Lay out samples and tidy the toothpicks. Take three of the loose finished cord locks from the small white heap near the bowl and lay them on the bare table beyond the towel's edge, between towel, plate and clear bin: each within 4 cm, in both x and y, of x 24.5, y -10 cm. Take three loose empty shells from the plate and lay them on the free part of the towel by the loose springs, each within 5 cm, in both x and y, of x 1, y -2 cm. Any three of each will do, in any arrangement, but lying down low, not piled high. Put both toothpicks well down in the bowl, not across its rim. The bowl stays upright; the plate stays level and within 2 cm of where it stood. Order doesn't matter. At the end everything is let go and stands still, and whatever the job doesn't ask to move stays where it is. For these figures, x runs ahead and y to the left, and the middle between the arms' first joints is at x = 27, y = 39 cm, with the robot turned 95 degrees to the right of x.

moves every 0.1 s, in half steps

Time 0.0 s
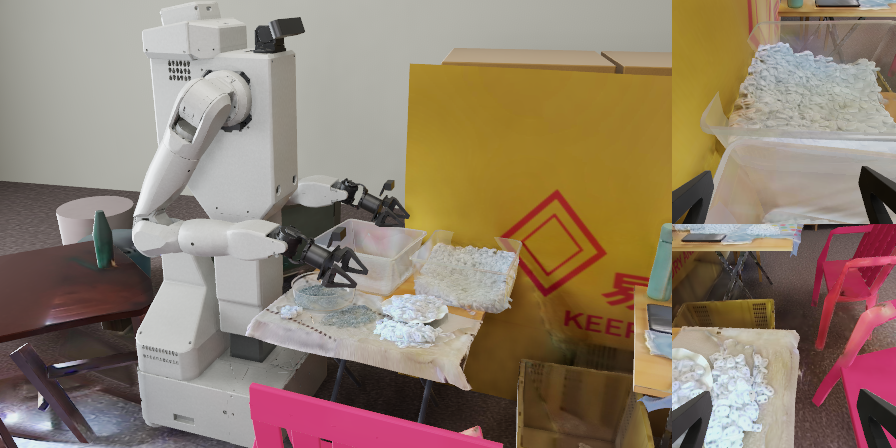C520 R517677635589533468465501406089e369669696 L557680755588537470468501405089e405669802

R506504506502494506460
R512506510503488509460
R521506516504480516460
R529506522505472520471
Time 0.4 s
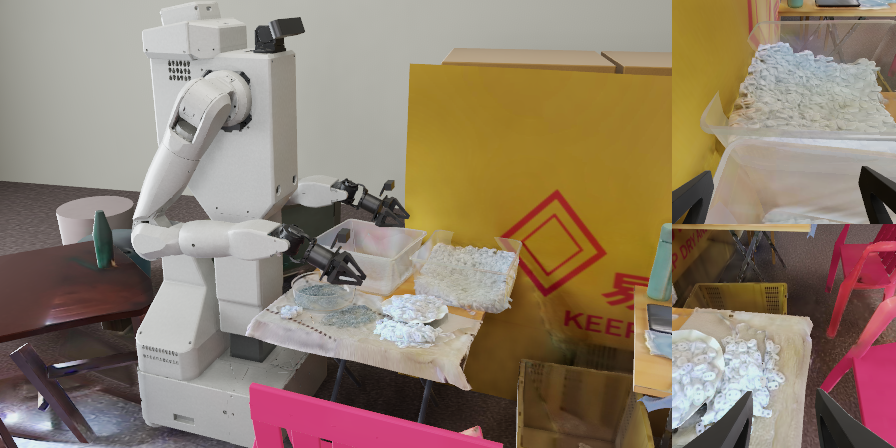C520 R519679639588543478475502403033e371671690 L557680755588537470468501405089e405669802

R532506525504470522487
R533506520500470523500
R531510523500470523500
R533508520499470522500
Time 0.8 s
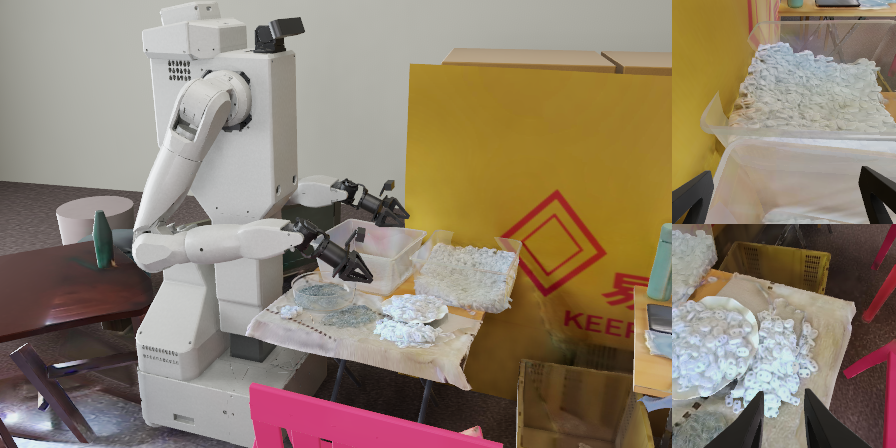C520 R524682645582558498497502400024e376673673 L557680755588537470468501405089e405669802

R528506513497474520500
R526506512496478518500
R519502506497484514500e530492419
R516502503497488510500e519482410
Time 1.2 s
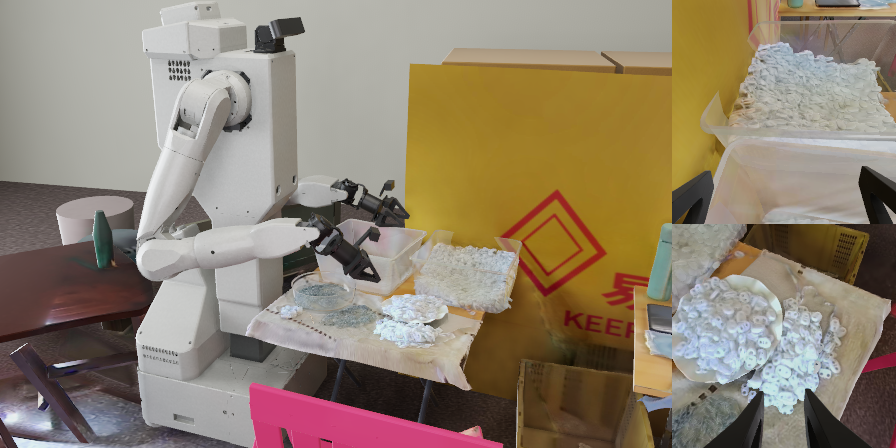C520 R528684650574566510511502401024e383672656 L557680755588537470468501405089e405669802

R512502498496490508500
R511504494495490510500
R514502497493486511500e528442354
R515504501492482513500e545430346
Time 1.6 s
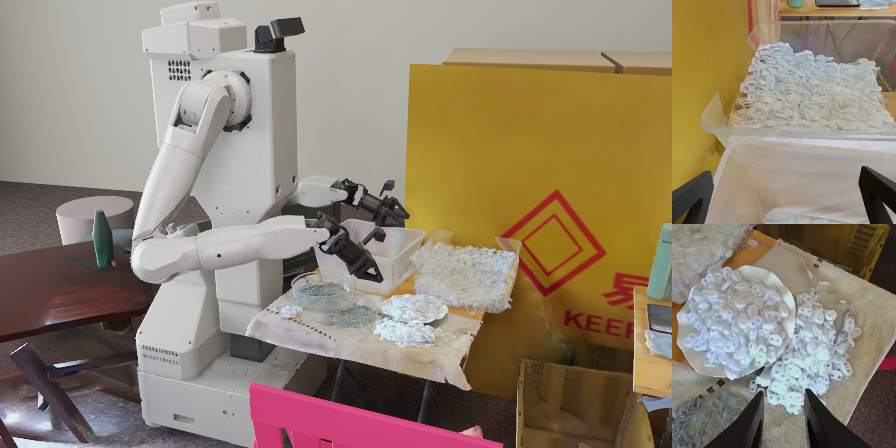C520 R530685653569571515519503402024e386665636 L557680755588537470468501405089e405669802

R519504500491480516500e561420344
R523504498490478519500e573412348
R527502497490478519500e585406357
R528502494488478519500e593404369
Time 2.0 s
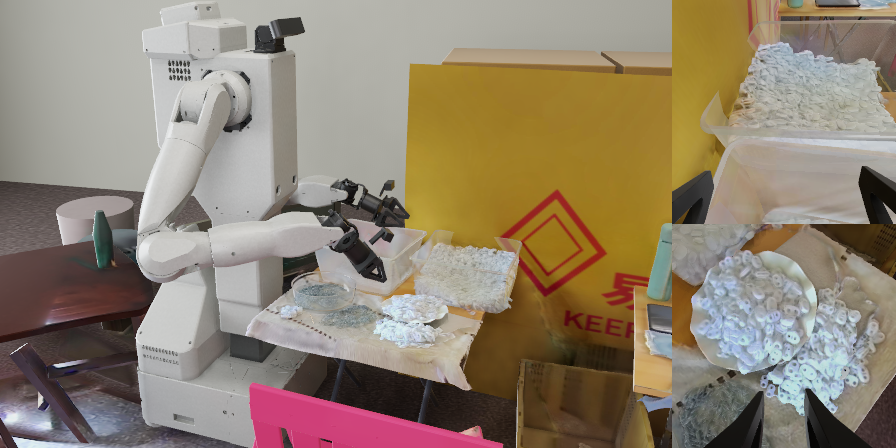C520 R532687657560577521530503405024e395655617 L557680755588537470468501405089e405669802

R528504494487478517500e597402378
R528504496487476517500e603398389
R528506496486476520500e607396396
R530504494486476520500e612394405
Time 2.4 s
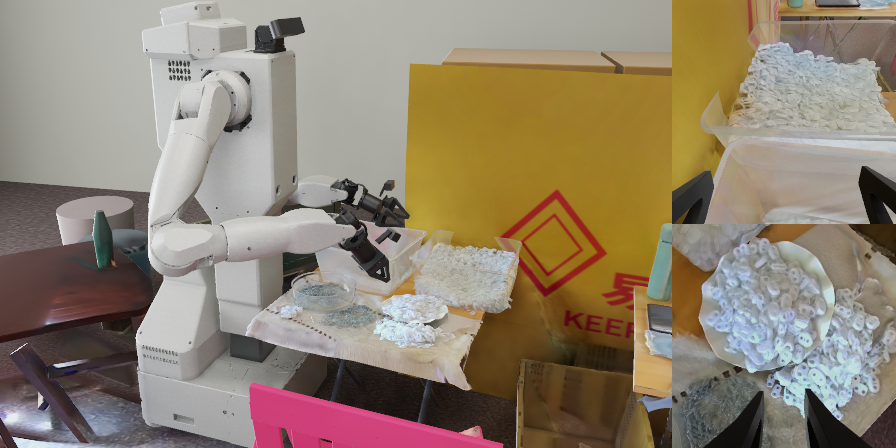C520 R534689660553581525539503408024e405646606 L557680755588537470468501405089e405669802

R532504495484476521500e619390411
R535506496484474521500e627386416
R535508498482474521500e634382422
R537508497482472521500e641376426
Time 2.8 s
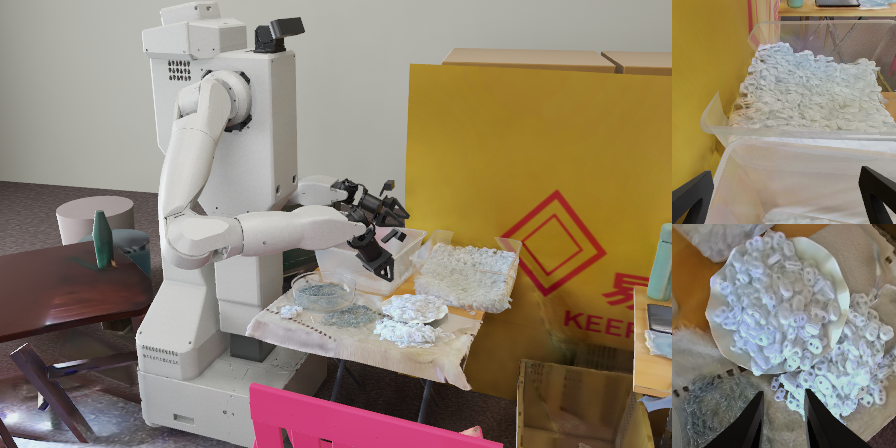C520 R537690663546585526546502411024e415639599 L557680755588537470468501405089e405669802

R542510500480470522500e653370435
R546512503479468524500e664364441
R554514508477466525500e682358452
R560518514473464527500e699352463
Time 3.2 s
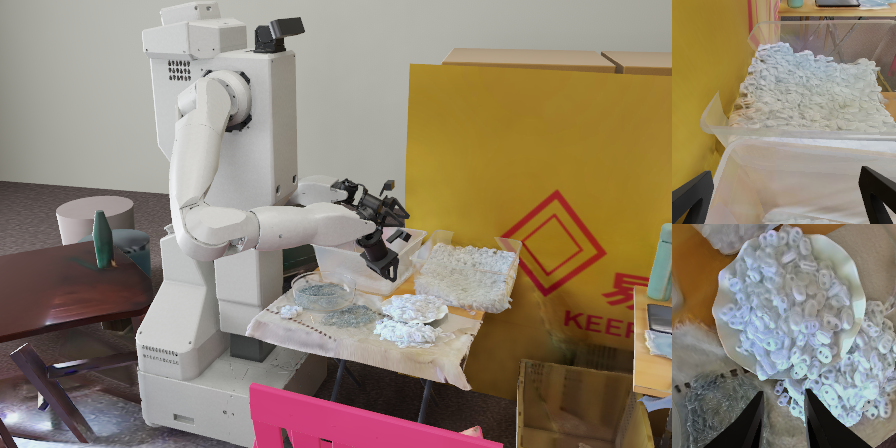C520 R539692667539588527553502415024e426633596 L557680755588537470468501405089e405669802

R578526527475466526500e710366482
R591532542475466524500e722380503
R598534548476470521500e721390517
R599544545476474517500e707406528
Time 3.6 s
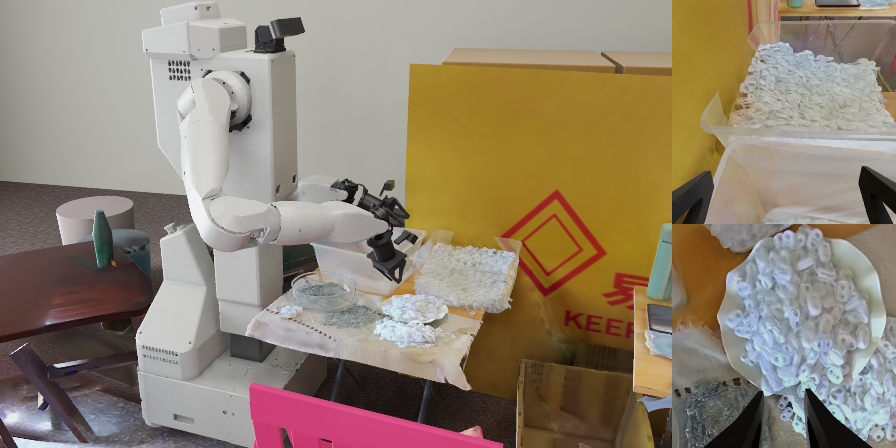C520 R543696672531591527560503420024e439627595 L557680755588537470468501405089e405669802

R597550540478478514500e689420534
R591552533481482511500e667434538
R581542524483488506500e636444536
R567536514486492503500e603458531
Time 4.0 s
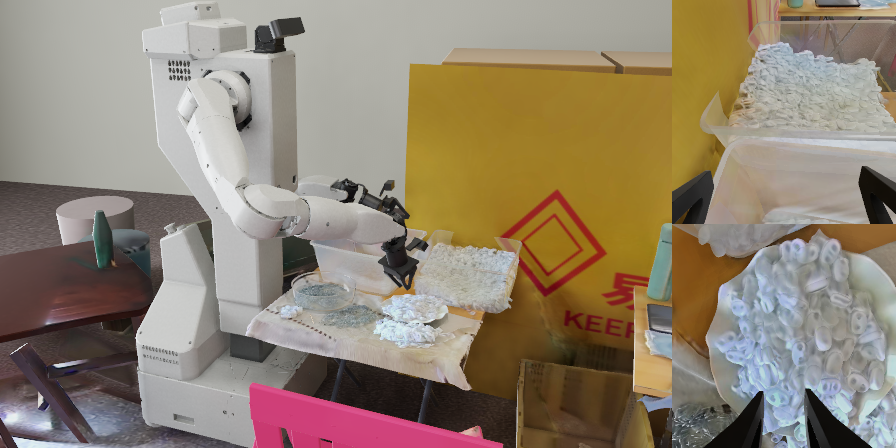C520 R550704677524594523565502424024e455622598 L557680755588537470468501405089e405669802

R549524506491494499500e568474523
R530506502
R512504498
R506514492
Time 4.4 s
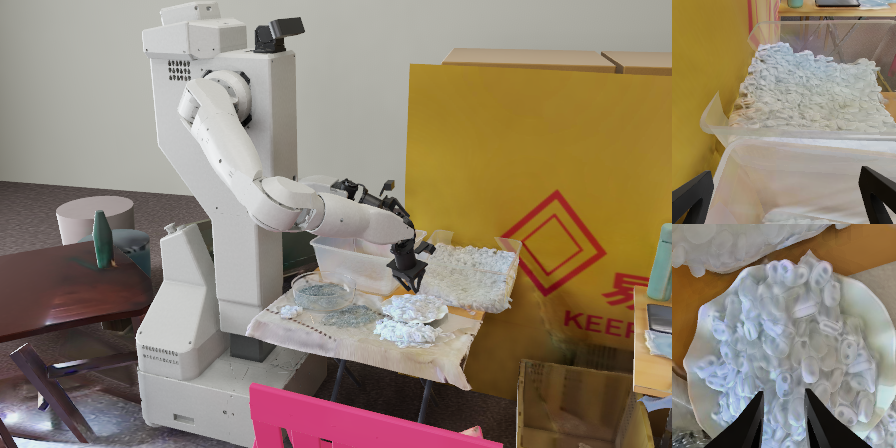C520 R556707678525594522567500425024e463619601 L557680755588537470468501405089e405669802

R504510494
R500512500
R501512502
R502512499
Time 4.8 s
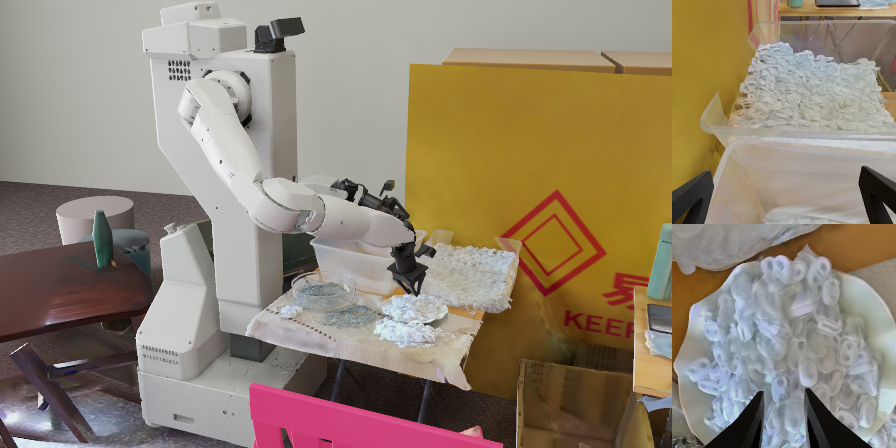C520 R556709677525594522566500425024e463620602 L557680755588537470468501405089e405669802

R499506498
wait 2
R503500497
R503500497
hold
R499508498
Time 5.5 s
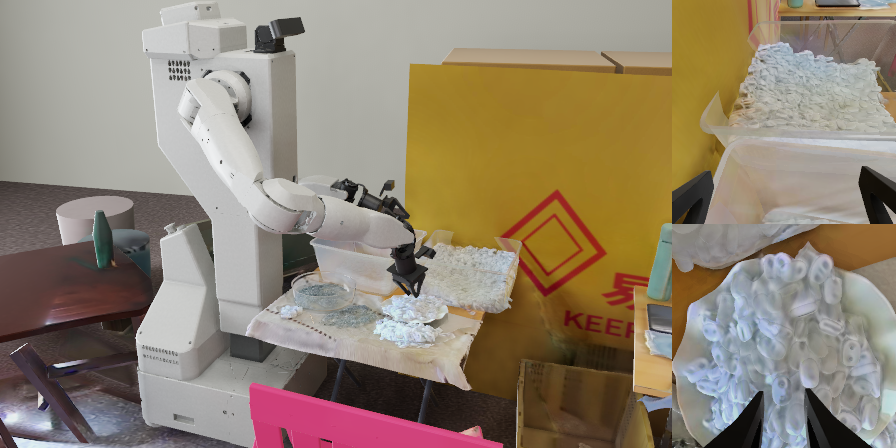C520 R556710677525594522566500425024e463620602 L557680755588537470468501405089e405669802

R496514499
R494514500
R494516502
R498516501
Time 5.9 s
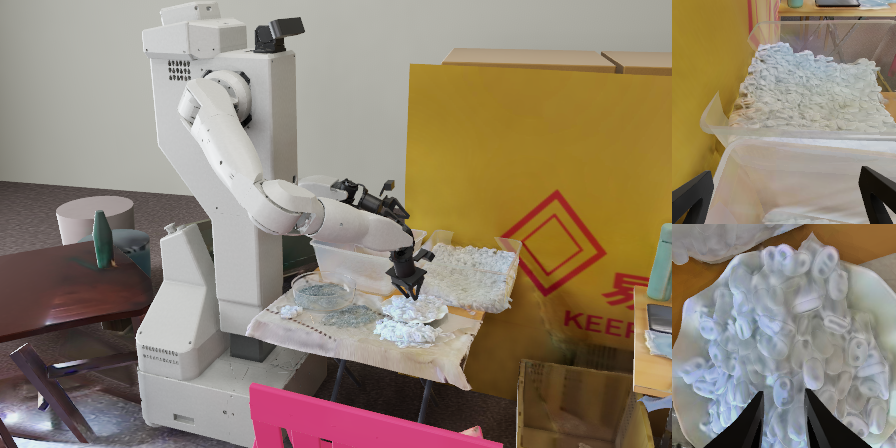C520 R555712677525594522566500425024e462621602 L557680755588537470468501405089e405669802

R500516500
R498516501
R499512503
R499506503e496512506
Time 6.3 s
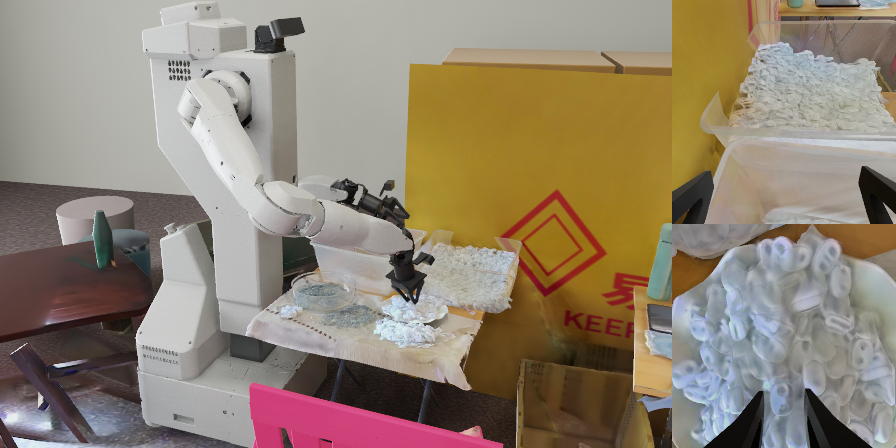C520 R555715677525595521567499425024e462622603 L557680755588537470468501405089e405669802

Re495510504
R494506502
hold
hold
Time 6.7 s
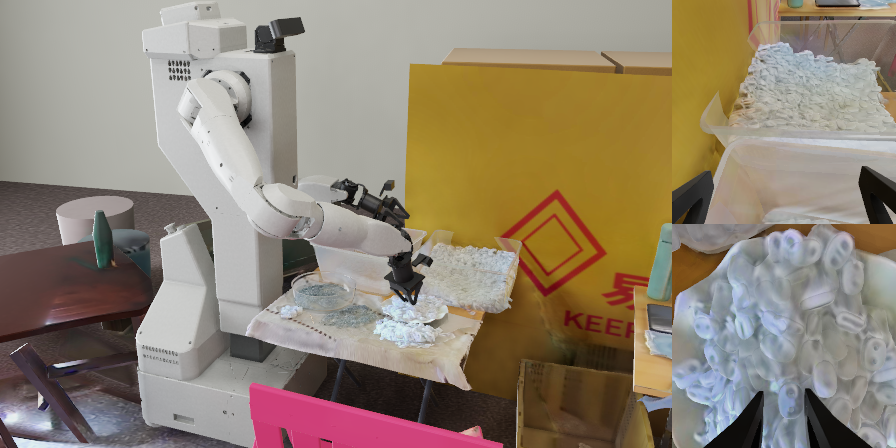C520 R554716677524595521567500426024e462623603 L557680755588537470468501405089e405669802

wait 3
R503496497500502500495
R505494496500502500495
R505496496500500500492
R501500497500500500492
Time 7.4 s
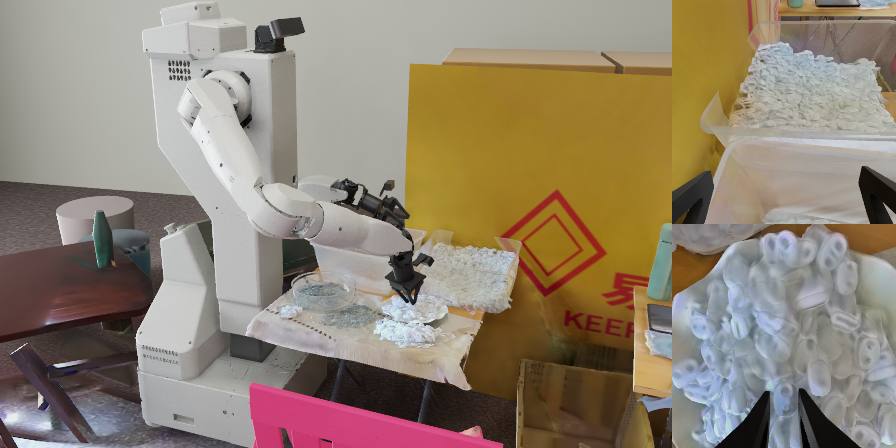C520 R554715677524595521566500425015e462623603 L557680755588537470468501405089e405669802

R499496498500500500493
R500492500500500500494
R500478500500500500495
R500464500500500500495
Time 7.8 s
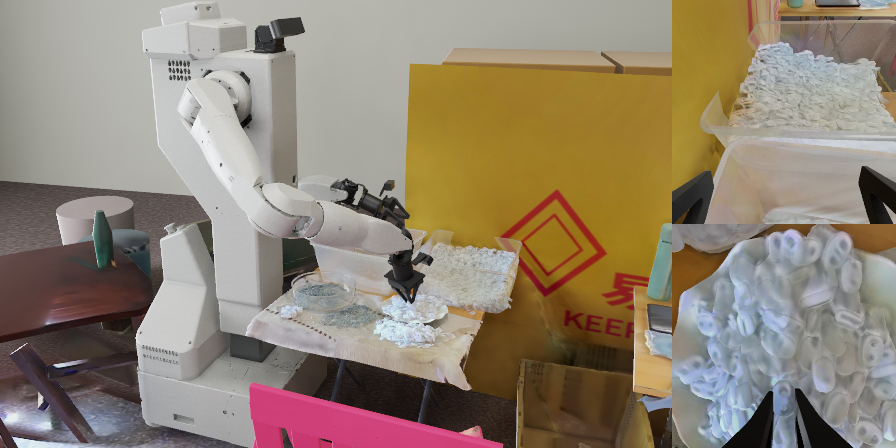C520 R553714678523595521567501426013e462623603 L557680755588537470468501405089e405669802

R503462497500500500506
R506468494
R503484497
R499494498
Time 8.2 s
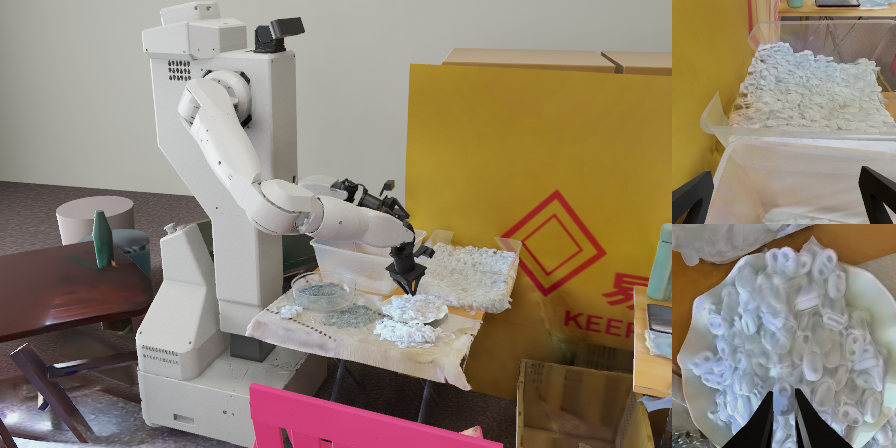C520 R554709677523595521567501426013e462620601 L557680755588537470468501405089e405669802

hold
hold
R481500483500494500500
R463500469500484500500
R454496449497478499500
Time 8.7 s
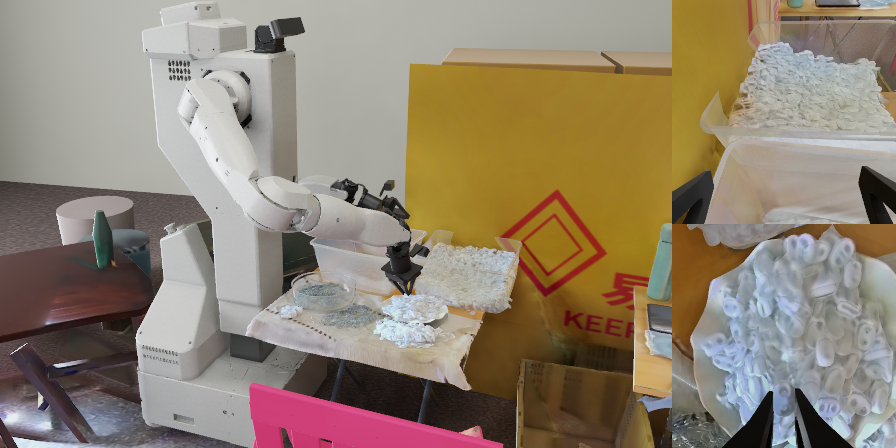C520 R549708675521595524573502431013e459618598 L557680755588537470468501405089e405669802

R450496437496478499500
R452492438496478499500e449480463
R476490462497486499500e457504481
R466500465498488501500
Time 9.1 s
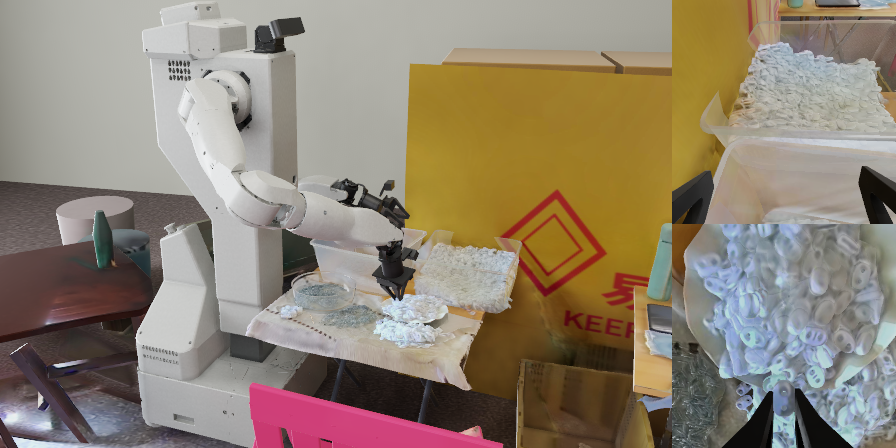C520 R543706664518595524581499441013e451613592 L557680755588537470468501405089e405669802

R445508465499480503500
R437504455499474503500e444488473
R467496456497486499500e450506484
R474502458497490497500
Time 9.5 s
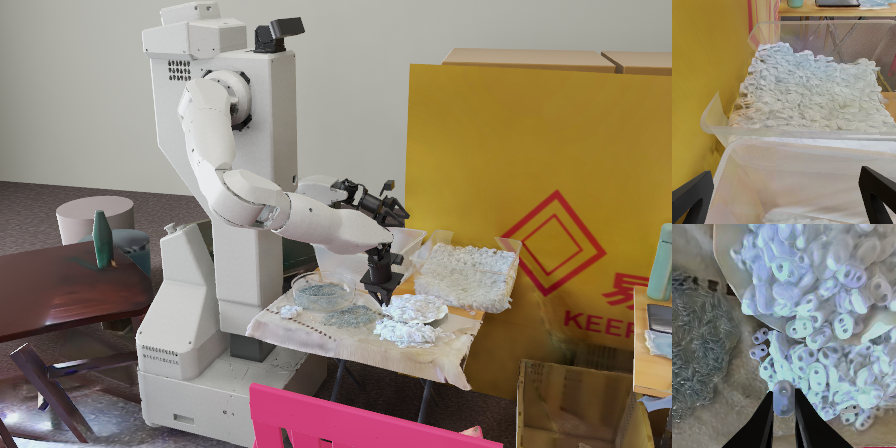C520 R533707656514596524588499453013e442611588 L557680755588537470468501405089e405669802

R447516466499480503500
R436516459499474503500e443500484
R464506460498486501500e446514492
R473524467497492499500
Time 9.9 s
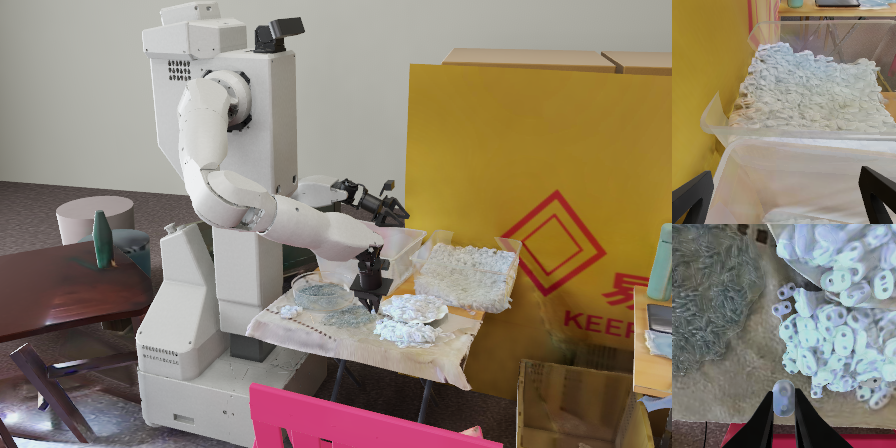C520 R526709649511596524593499465013e435611586 L557680755588537470468501405089e405669802

R465544485501492502500
R471544489501492502500e475530507
R481530488e475532507
R483530493
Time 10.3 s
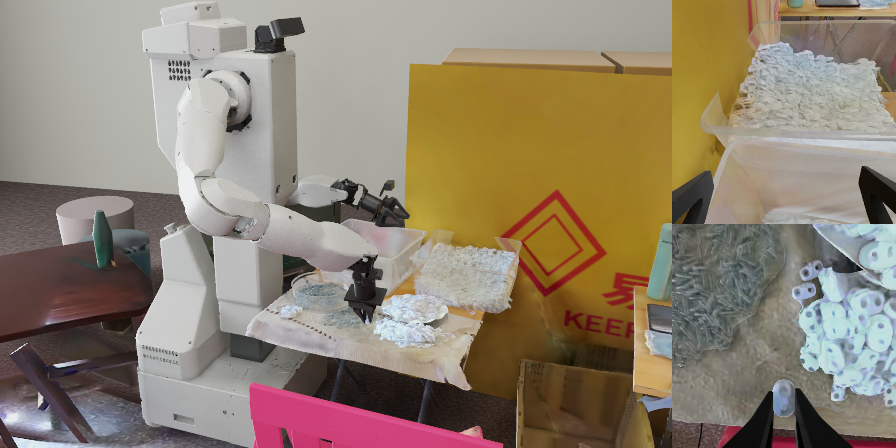C520 R521716648509596525595500469013e431615587 L557680755588537470468501405089e405669802

R482532498
R495524498
R499520498
R501516502e493522509
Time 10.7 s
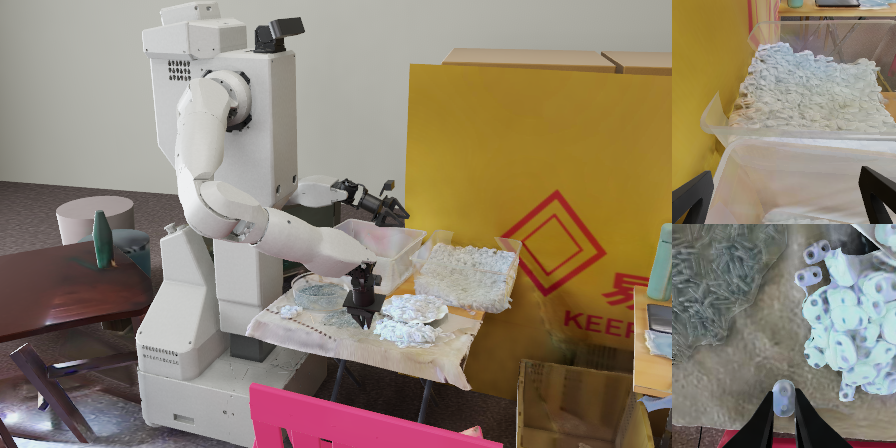C520 R521719646509597524595499468013e430617587 L557680755588537470468501405089e405669802

R499512504e491522510
R489520506
R491520503
R498514501
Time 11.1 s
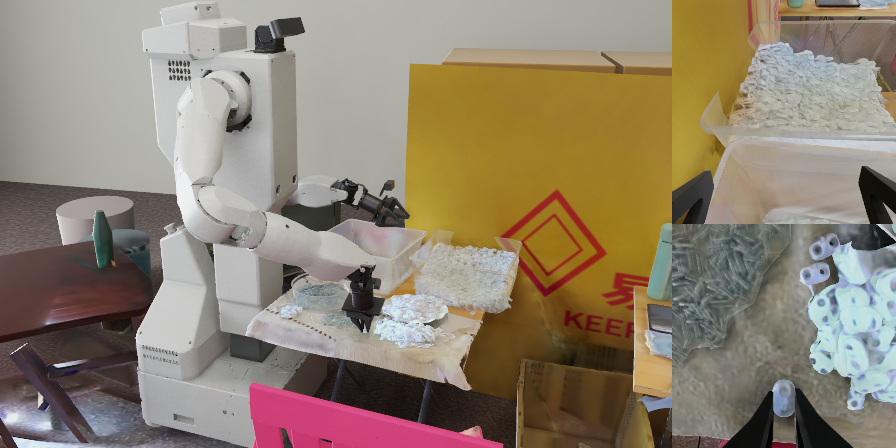C520 R520721646509596525595500468013e429620589 L557680755588537470468501405089e405669802

R499508503
R499504504
hold
hold
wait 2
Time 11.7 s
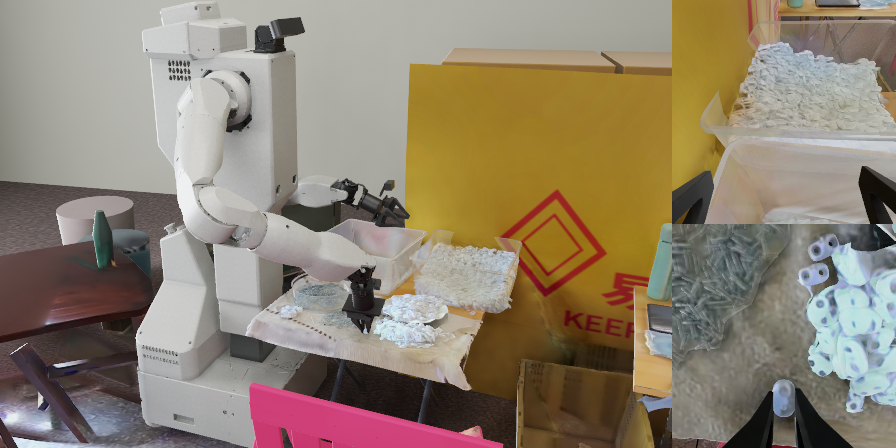C520 R520722647509596525595500468013e429620589 L557680755588537470468501405089e405669802

hold
hold
hold
R500496500500500500514
R500494500500500500513
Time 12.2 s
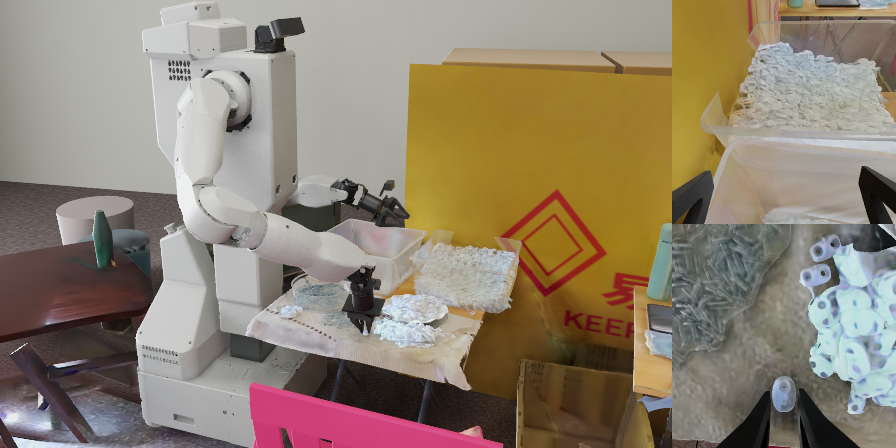C520 R520722647509596525595500468020e429620589 L557680755588537470468501405089e405669802

R503474503500496500508
R506452504500492500500
R521426518500482500500
R539408526497472499500
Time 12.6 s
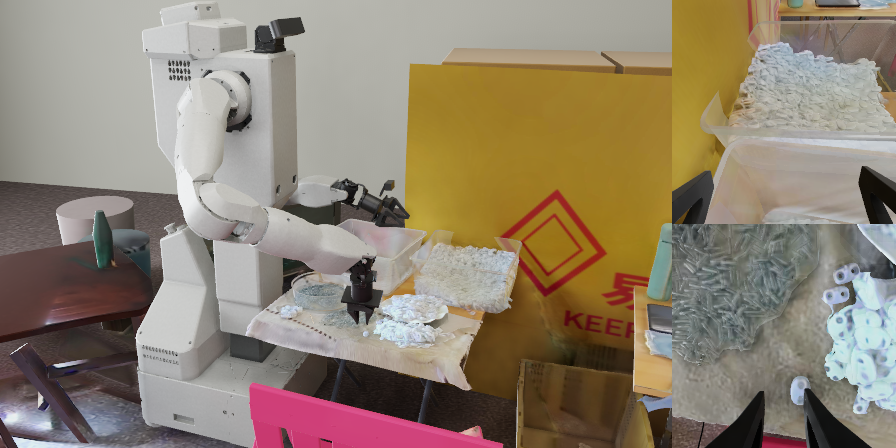C520 R519715650503597525598503478024e431618588 L557680755588537470468501405089e405669802

R557420539499466496500
R561442552501464496500e562504518
R541470538501478497500e538514516
R527494541503478501500
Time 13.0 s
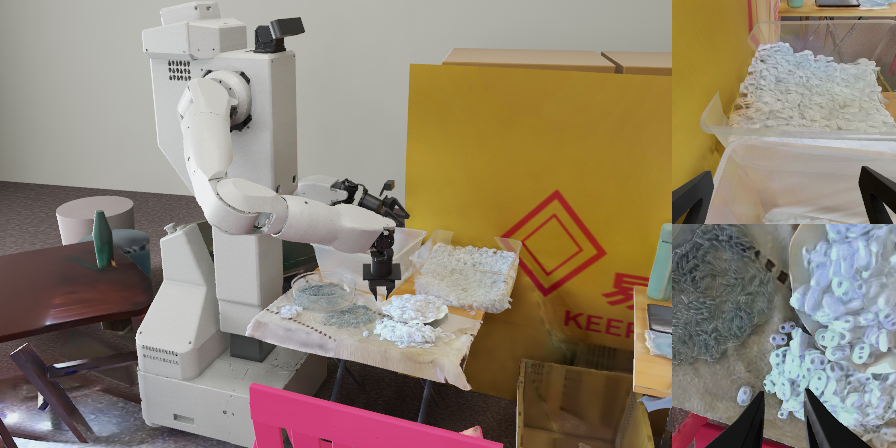C520 R530703658501596526600499499024e442617590 L557680755588537470468501405089e405669802

R530498542501470502500
R530494530500480500500
R541480545501482497500
R548478546499480498500
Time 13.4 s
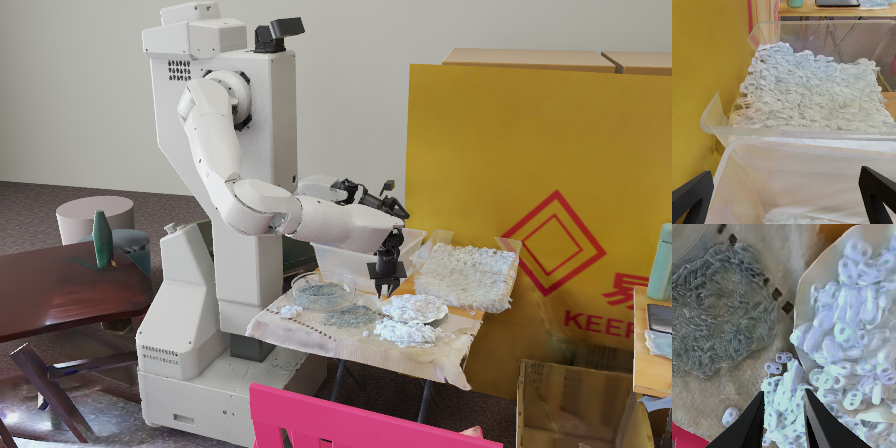C520 R534704665495596526599501515024e450618594 L557680755588537470468501405089e405669802

R553482547499482498500e558516537
R547498549501488497500e546526539
R529520539
R515530524
